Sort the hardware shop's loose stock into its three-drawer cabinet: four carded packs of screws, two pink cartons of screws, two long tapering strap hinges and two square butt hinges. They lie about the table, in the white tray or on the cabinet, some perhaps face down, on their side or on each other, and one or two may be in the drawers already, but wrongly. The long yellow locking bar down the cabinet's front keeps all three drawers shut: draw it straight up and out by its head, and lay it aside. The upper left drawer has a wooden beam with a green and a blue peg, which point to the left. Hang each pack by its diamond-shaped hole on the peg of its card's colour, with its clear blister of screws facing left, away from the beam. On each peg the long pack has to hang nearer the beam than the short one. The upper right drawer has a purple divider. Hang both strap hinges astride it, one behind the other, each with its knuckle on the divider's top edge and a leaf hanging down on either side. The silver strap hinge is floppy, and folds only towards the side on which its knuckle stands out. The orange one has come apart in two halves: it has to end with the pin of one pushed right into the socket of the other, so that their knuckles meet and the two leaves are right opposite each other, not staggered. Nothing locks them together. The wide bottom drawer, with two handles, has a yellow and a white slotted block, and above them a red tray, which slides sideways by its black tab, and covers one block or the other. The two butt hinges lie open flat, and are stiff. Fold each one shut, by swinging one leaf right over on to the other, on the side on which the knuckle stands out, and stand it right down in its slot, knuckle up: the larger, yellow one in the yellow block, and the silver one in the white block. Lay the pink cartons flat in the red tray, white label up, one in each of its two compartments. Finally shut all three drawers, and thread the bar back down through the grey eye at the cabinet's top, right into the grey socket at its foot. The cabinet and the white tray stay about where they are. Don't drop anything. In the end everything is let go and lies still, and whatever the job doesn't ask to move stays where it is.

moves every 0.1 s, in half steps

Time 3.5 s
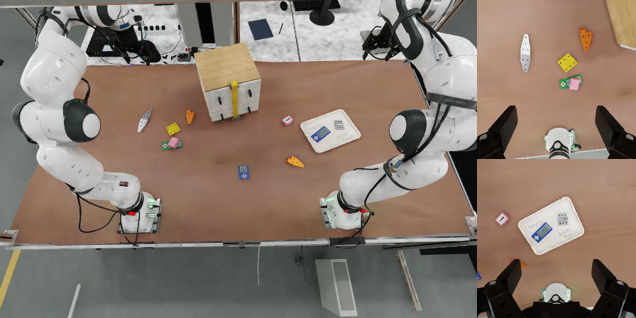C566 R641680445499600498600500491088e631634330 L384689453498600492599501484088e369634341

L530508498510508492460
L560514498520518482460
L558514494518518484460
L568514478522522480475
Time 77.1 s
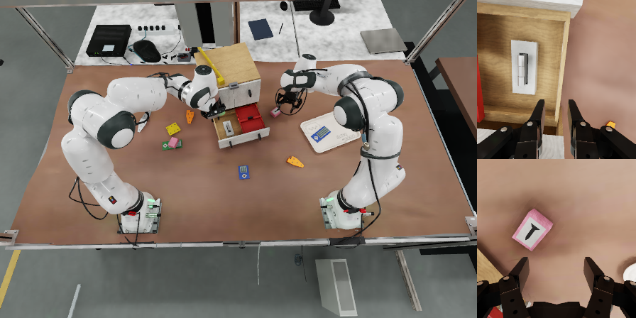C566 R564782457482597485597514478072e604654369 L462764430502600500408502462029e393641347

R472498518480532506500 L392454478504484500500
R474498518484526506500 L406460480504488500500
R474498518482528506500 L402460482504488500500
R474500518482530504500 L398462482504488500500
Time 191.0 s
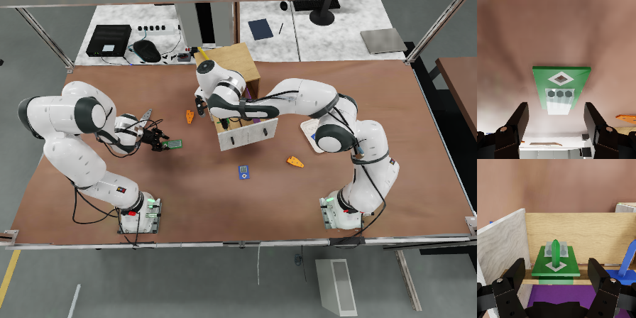C566 R478737407510599502472501596080e579661354 L393792407561578511483500599066e369637348

R502506500504500502485 L502528510500506502500
R504504498502500502485 L502528508
R508500498 L502528508
R508496500 L502528506
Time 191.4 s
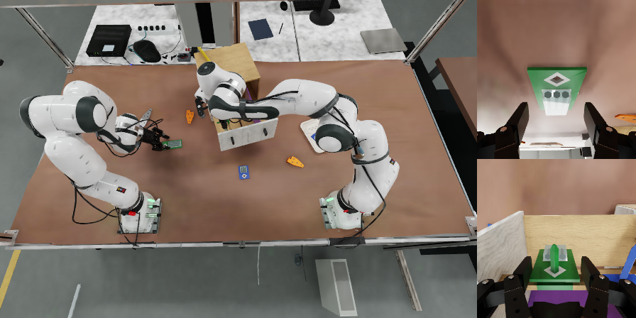C566 R478739407509600502472500596065e579660354 L394793409562578511484498599066e370637350

R508492498 L500526502
R504494498 L500520498
R502496498 L498510496
L498502498
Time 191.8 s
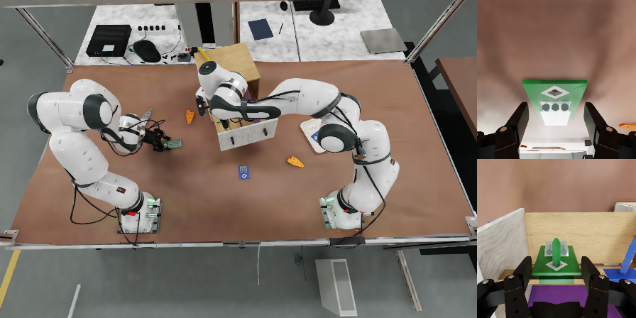C566 R479737407509600503472500596065e580659354 L394797409561579509486500599066e372639354

R498502500 L500494498
R496504500 L500490498
R496502502500500500460 L500490498500498498477
R496502502500500500460 L500490498500498498477
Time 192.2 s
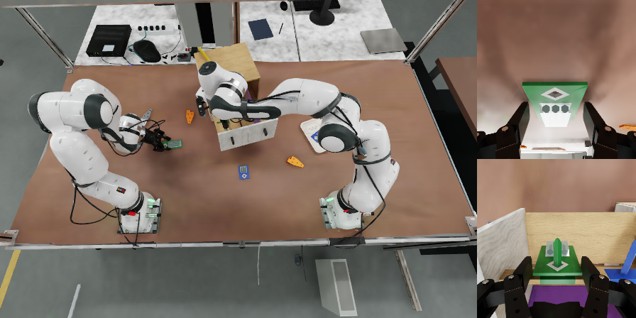C566 R479737407509600503472500596061e581659354 L394797409561579508486500599060e372640354

R496502502500500500460 L500490498500498500479
R498502498500500498460 L498490498500498500488
R498502498500500500460 L498490498500498500488
R498502500500500500460 L498490498500498500488
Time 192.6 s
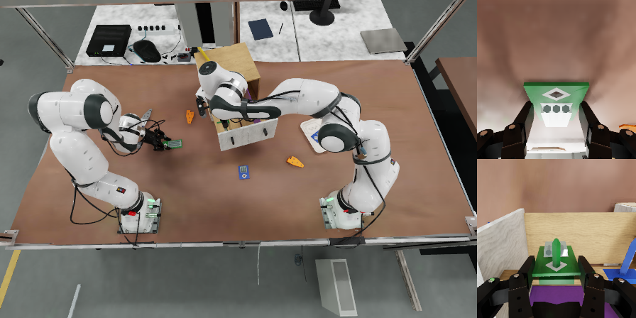C566 R479737407509600503472500596057e581659354 L394797409561579509486500599055e372639354

L500490498
L502492496
L502494496
L500496494
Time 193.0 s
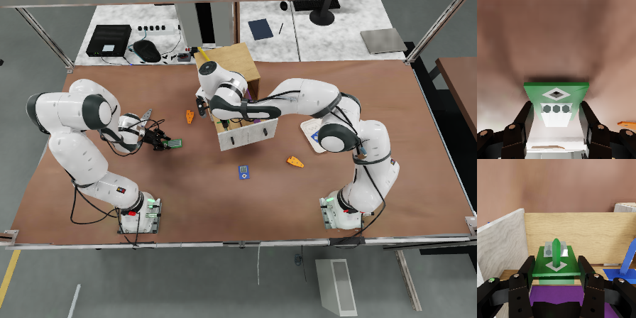C566 R479737407509600503472500596057e581659354 L394796409561579509485499599055e371639353

hold
hold
hold
L498504500
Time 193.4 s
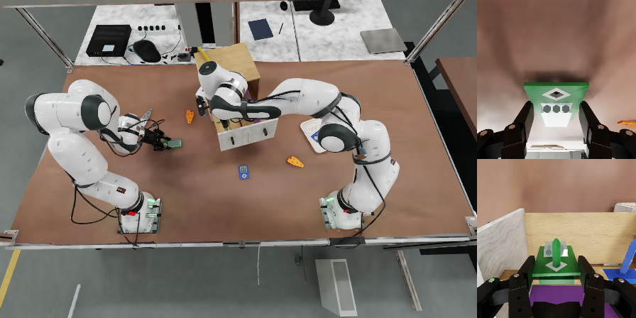C566 R479737407509600503472500596057e581659354 L394795409561579510485500599055e371639352

L498504500
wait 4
R484500496500500502490
R472496492498500504490
R460496488498500506490 L502472500502504500490
R454494486496500508490 L504442500504506500490
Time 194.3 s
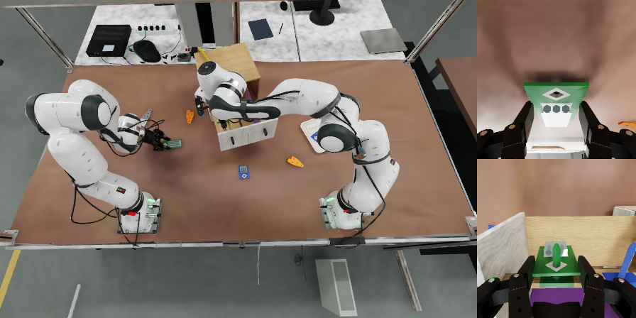C566 R476737407508600503472499596057e580660354 L394795408561579509486500599055e371638351

R454496488496500508490 L504424502504506500490
R450496486496500510490 L514416500516512502490
R444494484496500512490 L520418494524518502490
R438494482494500514490 L528432484532528504490
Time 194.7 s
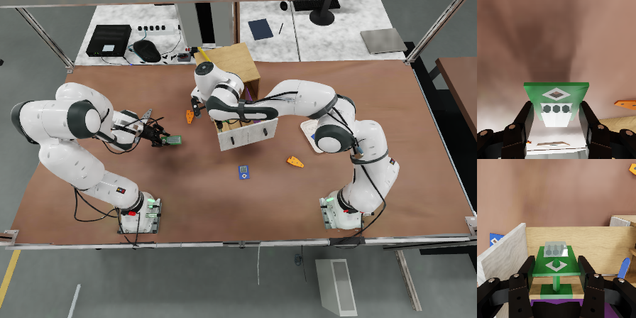C566 R471736405504600503472499596057e578662354 L395785410560580510492494599055e368634341

R434494480494500514490 L534444480534534504490
R436488482492500516490 L536456482538540506490
R438480484492500518490 L536464484540542508490
R454448492490500526490 L534470488540540508490
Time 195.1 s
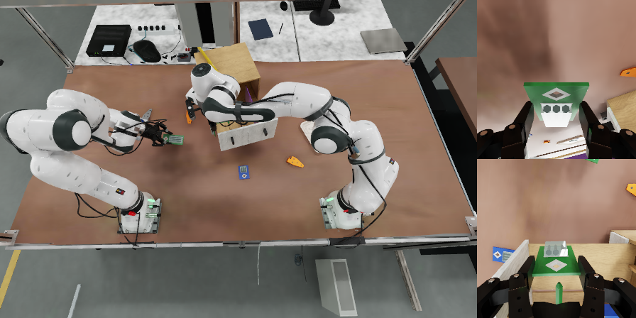C566 R463736402497600500471499596057e576664355 L400779408559580512511478597055e366632332

R472418498488502534490 L534470490540538506490
R488412502488500534490 L528474494534530502490
R516398508490498534490 L530472496534528502490
R538396508492496532490 L532472496536530502490
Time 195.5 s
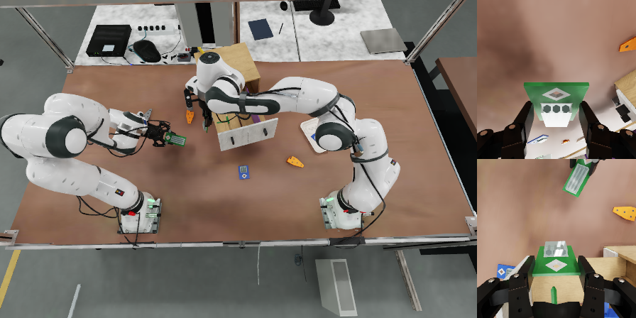C566 R457726403480598494474500597057e580661356 L404777407558580514528464589055e365631327

R542416504494494524490 L528476498530524502490
R566432510498494514490 L528474496530524502490
R582446516500494506490 L528474498530524500490
R586454522 L528474498532524500490
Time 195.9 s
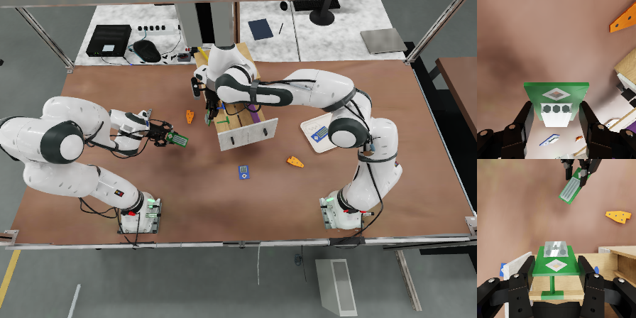C566 R464716406473596492474501596057e588654354 L408774406558580516540454579055e364631324

R594458528502496500490 L530474498532524500490
R602460530 L530474498532526502490
R608460528502496496490 L530474496532526502490
R588468516502494496490 L522478498524518500490
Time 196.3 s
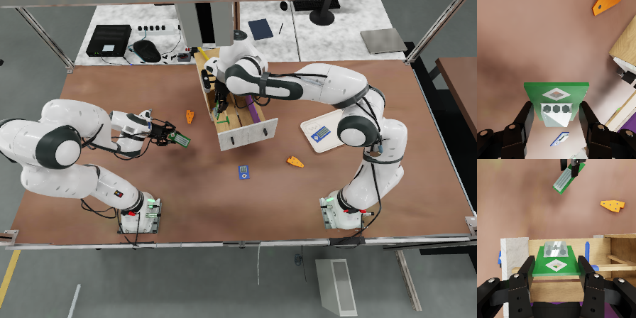C566 R474712412474596493474500597057e594649353 L411772406559579519551446567055e364631321

R590470516502494494490 L522476498524518500490
R596474516502496494490 L522476498526520500490
R606474522502496492490 L526474498530524502490
R618476527502496492490 L530474498530526502490
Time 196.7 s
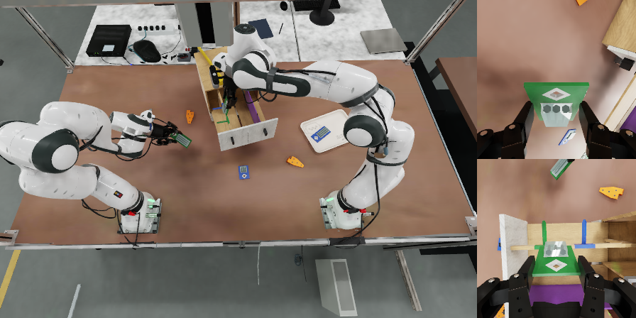C566 R485710416478597494474500596057e599646351 L414770405559578520559441555055e363631319

R622476525502496490490 L532472496532526502490
R622478523502496490490 L532472498532526502490
R622482519502496490490 L530472496532526502490
R622484519504496490490 L528472496532526502490
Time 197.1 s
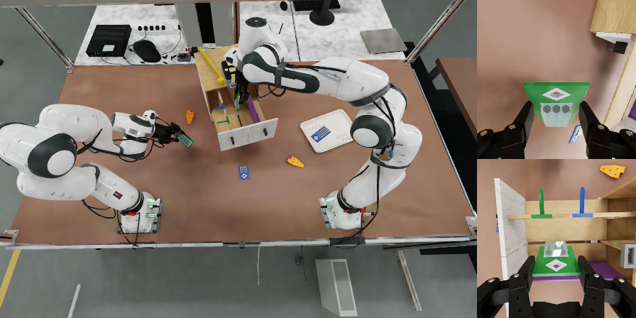C566 R499709421484599496474500596057e603643348 L418768405560577522567437538055e362631317

R624488519504496490490 L528472496532526502490
R598488508504496492490 L522476498524518500490
R600488510504496492490 L522476498524518500490
R604488512504496490490 L524476498526520500490
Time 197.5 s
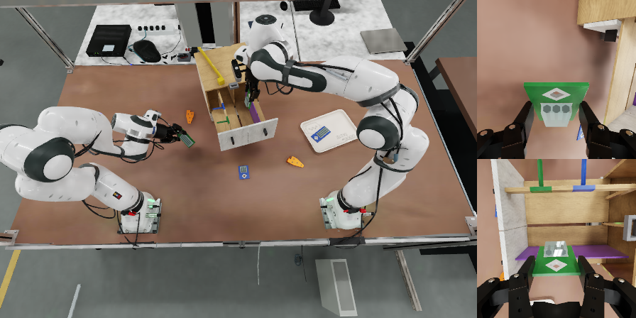C566 R510709424488599496474500596057e607641345 L421765404561576524572435524055e362631315

R616490519504496488490 L528474498528524500490
R598488514504496490490 L522478498522518500490
R574486508504496494490 L526474498528522500490
R550486500504494496490 L532470498534528502490
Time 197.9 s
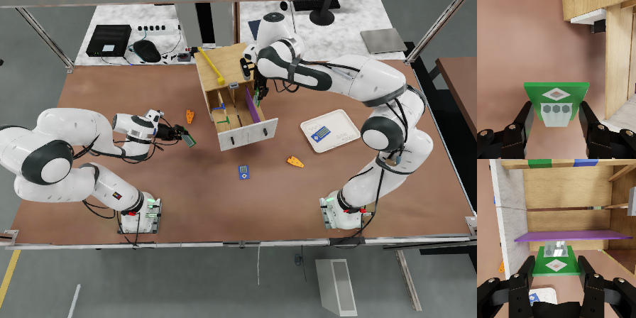C566 R519710426491600496474501597057e610639344 L424763404562574525575434509055e361631313

R536486496504494498490 L540466496540534504490
R532486496504494498490 L542464496542538504490
R532484498504496498490 L544462496544538504490
R530486498 L544460498544538504490
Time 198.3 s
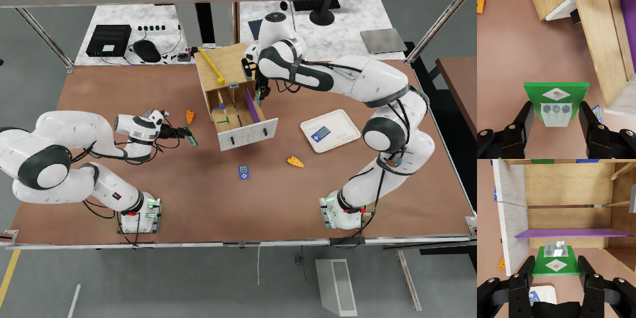C566 R521709426492600497473501596057e611639342 L429760403564572526577438482055e361631311

R522488498 L544460500544538504490
R512494498 L546460500544538504490
L546458502544538504490
R496504500 L548458504546540502490
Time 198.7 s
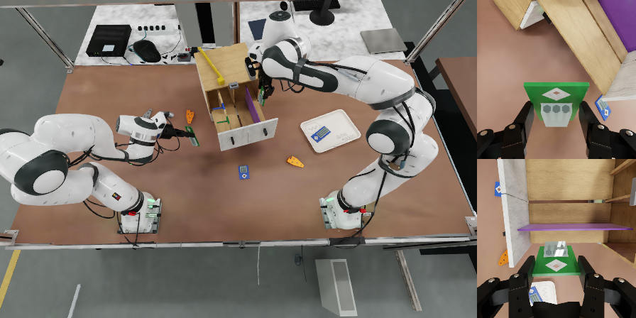C566 R524707426493600498472500596057e612638340 L434757401566570526573447456055e360632309

R492506502 L550456504546540502490
R492504502 L550456504544540502490
R492502504 L554456504544540502490
R494502506 L556456502542540500490
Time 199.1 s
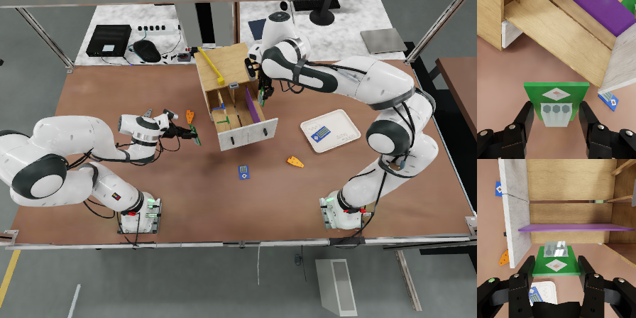C566 R524708425493600498472500596057e612638340 L439753401568568526563462432055e360632307

R494502506 L556456502542540500490
R494502506 L556456502542540500490
R494502506 L556456502542540500490
R492502504 L558456502542540500490
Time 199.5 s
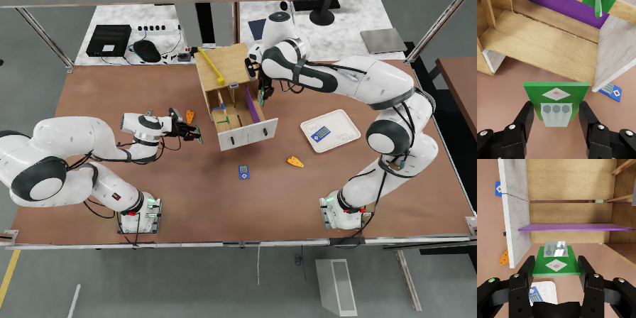C566 R524708425493600498472500596057e612638340 L443750400571567524551477417055e360632306

R492500504 L562456504542540500490
R494498504 L566458506540538500490
R494496504 L568464510530528498490
R496496504 L566474514520518496490
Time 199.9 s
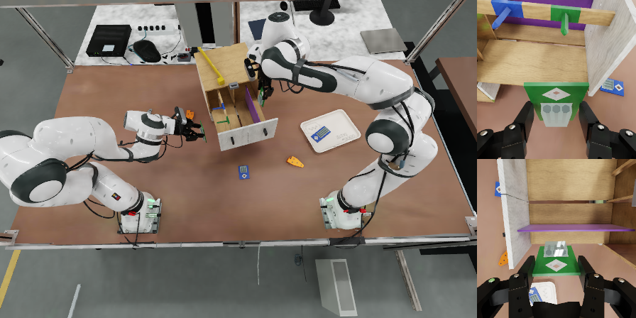C566 R524708426493600498472500596057e612638340 L451745400573564523534495406055e361632306

R496496504 L562484516512512496490
L556494518508508496490
L550502520506506496490
L546506522504504496490
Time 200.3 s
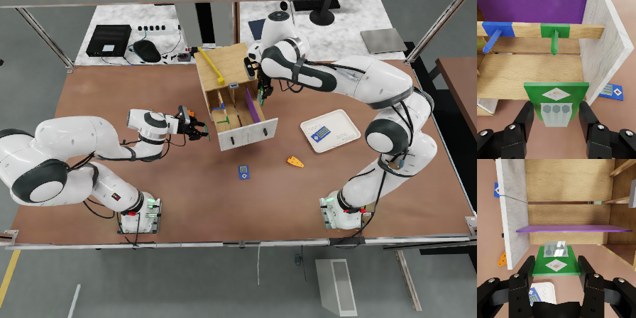C566 R523708426492600498472500596057e612638341 L456742400575563523530499405055e362632307

L544508522
L544508522
L544506522504502498490
L538506520
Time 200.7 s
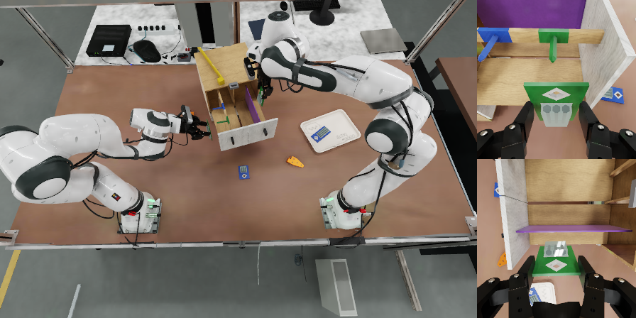C566 R523708426492600498472500596057e612638341 L459742401575562522529499404055e364631309

L532508520
L526508518
L524508518
L522508518
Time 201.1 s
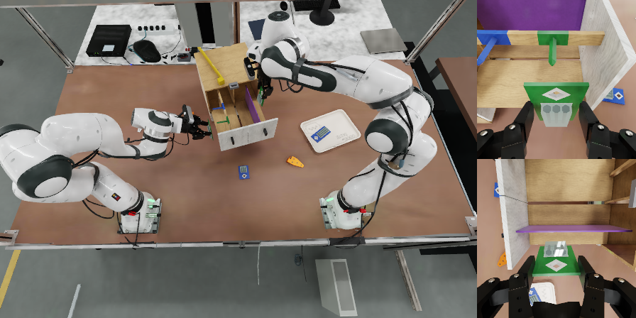C566 R523708426492600498472500596057e612638341 L460742401575562522529499404055e365631310

L522508518
L520508516
L514510512
L508508508
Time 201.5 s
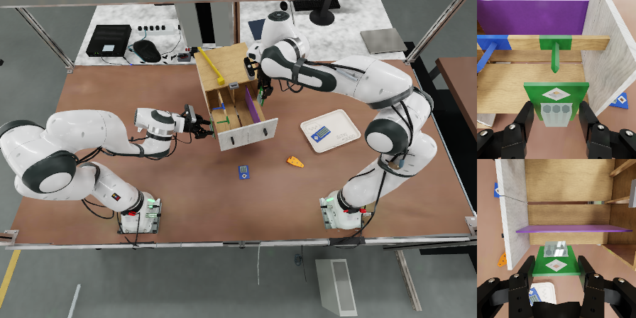C566 R523708426492600498472500596057e612638341 L462743403575562523529500404055e367631313

L502502504
hold
L496494498
L494492496
L494494496
L494494496
L494494496
L494494496
L494494496
L494494496
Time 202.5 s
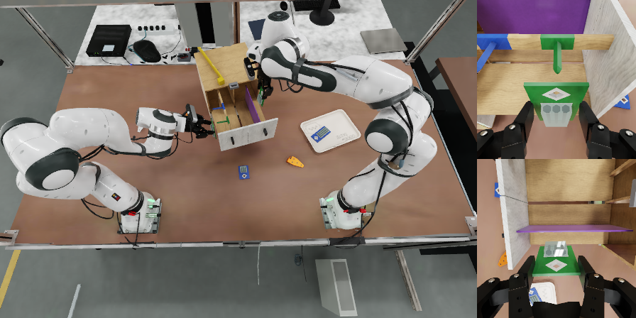C566 R523708426493600498472500596057e612638341 L463744404575562523529500404055e368631314

L494494496
L494496496
L496498496
L498500496
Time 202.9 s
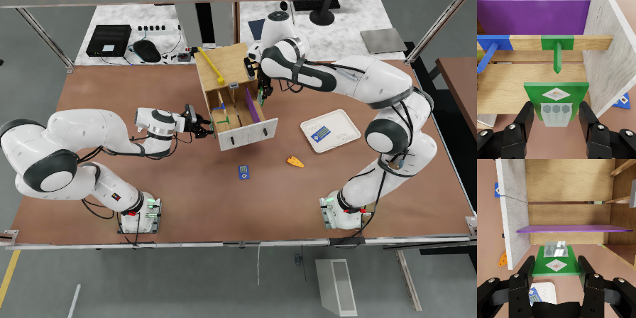C566 R523708426493600498472500596057e612638341 L462743403575562523529501404055e367631313

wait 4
L508500502
L514500504498502498490
L520500506
L524500510
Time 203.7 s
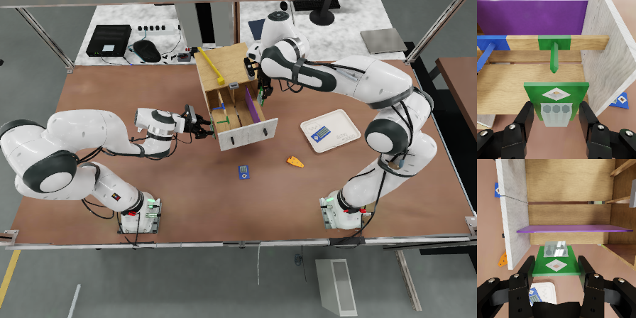C566 R523708426493600498472500596057e612638341 L463743402576561522528501404055e367631313

L528502512496502498490
L530502516
L528506516
L522510516
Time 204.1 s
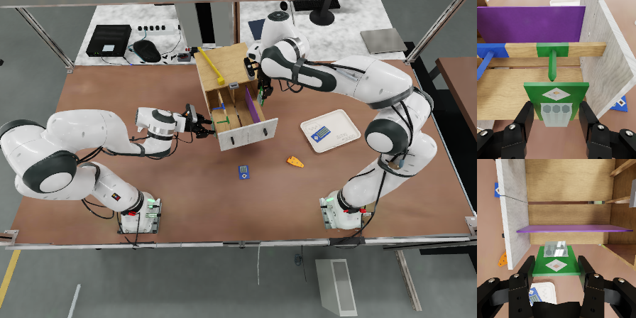C566 R523708426493600498472500596057e612638341 L464741403577560522527501404055e367631313

L520514514
L518516514494500502490
L518516514494500502490
L518516514494500502490
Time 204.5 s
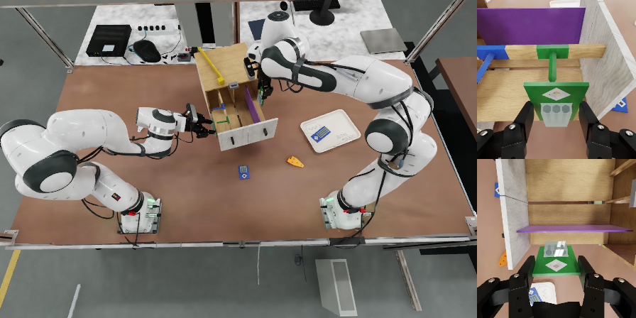C566 R523708426493600498472500596057e612638341 L465741403577560522527501404055e367631313

L520516514494500502490
L522516512
L522514510
L520510508
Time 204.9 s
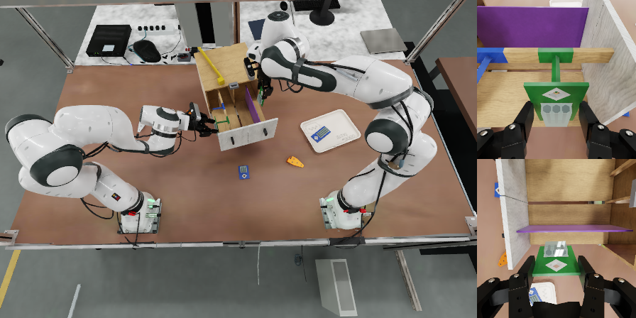C566 R523708426493600498472500596057e612638341 L468743405577561521527499404055e370631317

L512506504
L512504504
L512504504
L512504504
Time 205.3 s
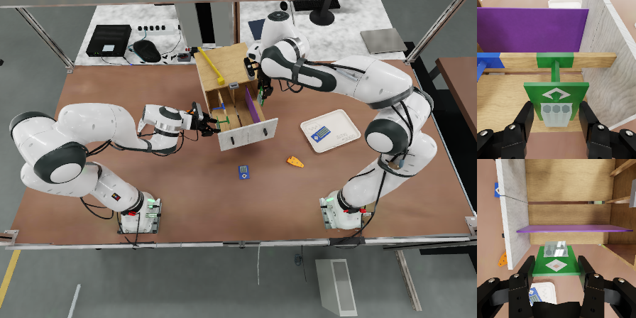C566 R523708426493600498472500596057e612638341 L471743405577561520526498403055e372631319

L508504504
L502504504
L498504504
L496504502
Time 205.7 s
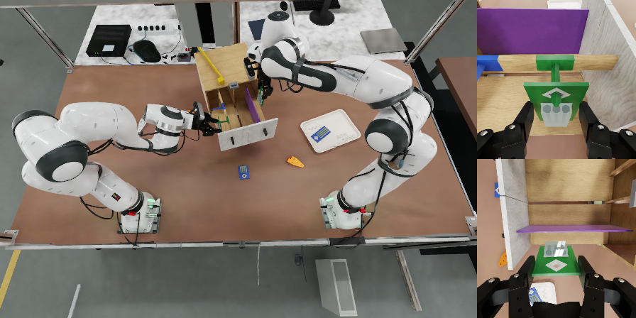C566 R523708426493600498472500596057e612638341 L472743406577561520526498403055e373631320

L496502500
hold
hold
hold
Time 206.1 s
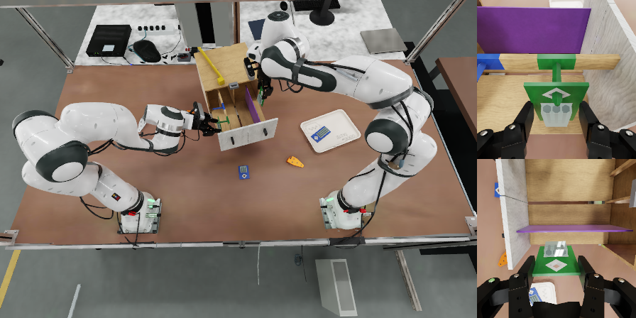C566 R523708426493600498472500596057e612638341 L471743406576561520527498404055e373631320

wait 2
L504500500
L510502502
L512502502
L518502504
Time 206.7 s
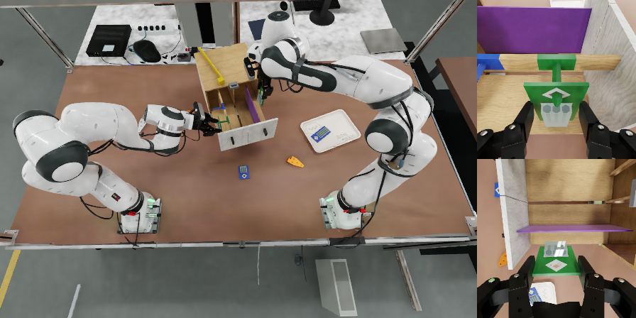C566 R523708426493600498472500596057e612638341 L472744406576562521528499404055e373631320

L522504506
L522504506
L522504506
L524504508
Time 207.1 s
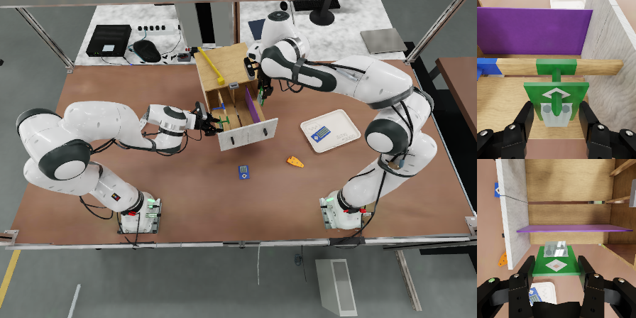C566 R523708426493600498472500596057e612638341 L474744406576562521528498404055e374631322

L520502506
L522502506
L522504508
L520504506
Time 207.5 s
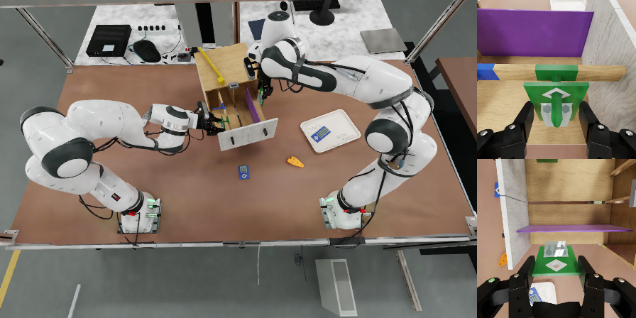C566 R523708426493600498472500596057e612638341 L476744407576562521528498404055e376632323

L516502506
L512502504
L508500504
L506500502
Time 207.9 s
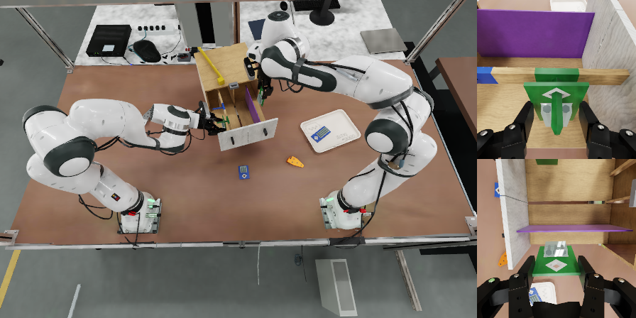C566 R523708426493600498472500596057e612638341 L477744407576562521528497404055e376632324

L506500502
L506500502
L504502502
hold
hold
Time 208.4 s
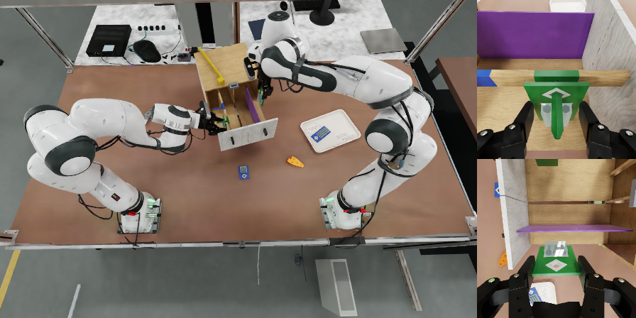C566 R523708426493600498472500596057e612638341 L478745408576562521527498404055e377632325

hold
hold
hold
R472500488498498506490 L498500500498500498515
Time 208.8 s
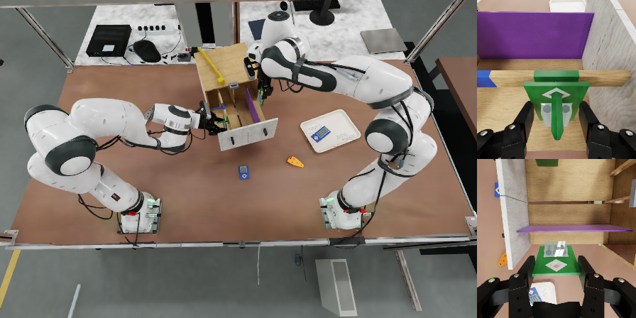C566 R523708426493600498472500596057e612638340 L478745408576562521527499404055e377632325

R444500478498498510490 L500500500498500498515
R416500470496500516490 L500498500498500498515
R420500476496500516490 L500500500498500500506
R410504476492500520490 L498500500
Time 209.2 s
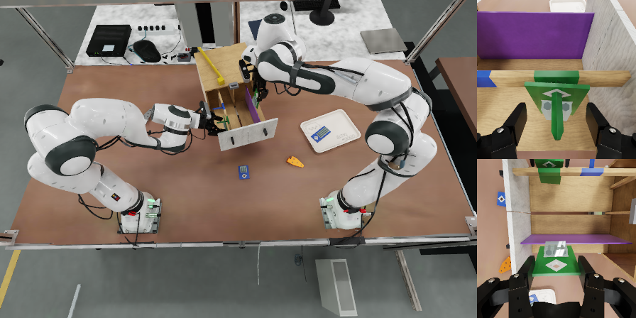C566 R517707422489599498471499596057e611638340 L478744408576561521527499404070e377632325

R400506476490500522490 L498500500
R388508475490500524490
R404508484492500520490
R398508482492502518490 L476482494
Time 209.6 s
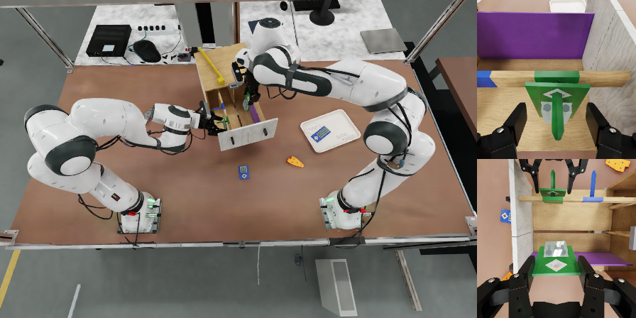C566 R506707417482598496471498596057e609639341 L478744408576561521527498404070e377632324

R392506480490502520490 L452464486
R382506475490502522490 L432446480
R400506484490500518490 L432444474
R398508482490500516490 L420448470500500500508
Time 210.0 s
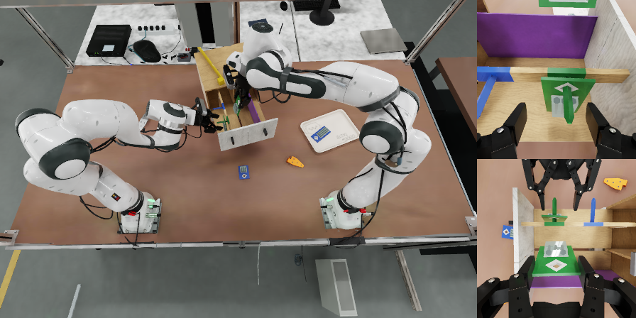C566 R495708413477597495471498596057e606640343 L473740409576562521528497404070e373631321

R394510480490500516490 L412458470498498502508
R380512475490500518490 L404466474498496504508
R398512482492502516490 L420474476
R396514480492502516490 L418490486496492506500
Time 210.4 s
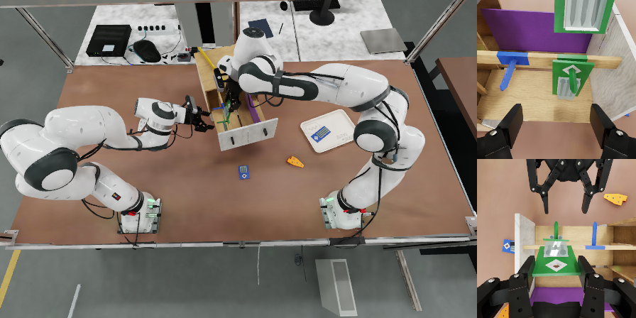C566 R484709409472596493471498596057e602642345 L463737409575563522531496405078e367631313

R394516480492502514490 L414508496492490510500
R386518473492500514490 L404522506490486512500
R402516480492500512490 L420518506492488510500
R404524484494500508490 L420520508492486510500
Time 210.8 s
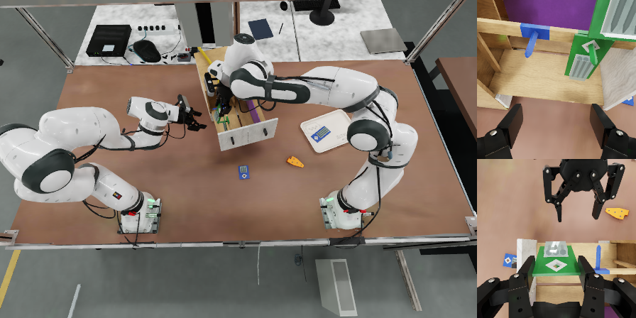C566 R473711404468594491470499596057e598645348 L452740412570567524538493408078e365631311

R408530488496502504490 L418520508492486512500
R406536488 L408524514490482514500
R418532494 L422516508494486512500
R434546500502500494490 L420518510494486512500
